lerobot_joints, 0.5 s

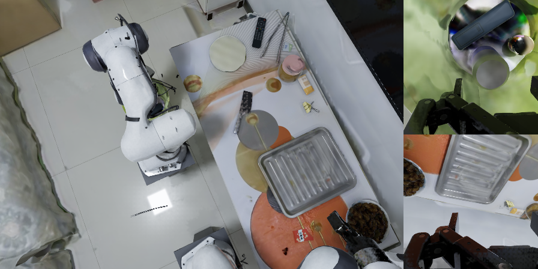R joints 11 -49 -13 -149 8 120 -26, 382 -222 408, 33 30 -90, -40 90 15, 88. L joints 92 67 0 -124 5 190 14, -6 667 -271, 0 -2 -100, -94 33 -1, 82. Camera 53 30 1194, 9 19 -98, 91 -42 0
{"right_j1.pos": 10.8, "right_j2.pos": -49.3, "right_j3.pos": -13.3, "right_j4.pos": -148.9, "right_j5.pos": 7.6, "right_j6.pos": 120.4, "right_j7.pos": -26.3, "right_grip.pos": 100, "left_j1.pos": 91.7, "left_j2.pos": 66.8, "left_j3.pos": 0.3, "left_j4.pos": -123.8, "left_j5.pos": 5.4, "left_j6.pos": 189.7, "left_j7.pos": 13.7, "left_grip.pos": 94}

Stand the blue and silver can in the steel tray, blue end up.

{"right_j1.pos": 24.2, "right_j2.pos": -36.5, "right_j3.pos": -21.7, "right_j4.pos": -136.7, "right_j5.pos": 16.4, "right_j6.pos": 113.5, "right_j7.pos": -40.9, "right_grip.pos": 100, "left_j1.pos": 91.0, "left_j2.pos": 69.7, "left_j3.pos": 0.7, "left_j4.pos": -120.6, "left_j5.pos": 6.8, "left_j6.pos": 190.4, "left_j7.pos": 14.8, "left_grip.pos": 93}
